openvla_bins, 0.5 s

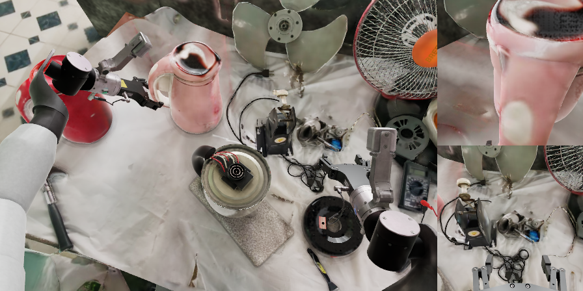R 283 33 747, 2 -48 87, 100 4 0, 71. L -187 -145 935, 56 5 82, 48 80 -37, 65. Camera 901, 0 -42 -91

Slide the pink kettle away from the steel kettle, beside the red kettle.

128 128 128 128 128 128 255 127 127 129 128 128 128 0
